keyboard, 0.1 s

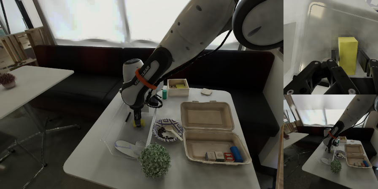R -59 566 570, 0 100 0, 1 0 -100, 44. Camera 589, -4 56 83, 100 8 0

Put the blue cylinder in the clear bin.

> d1 r9 s1
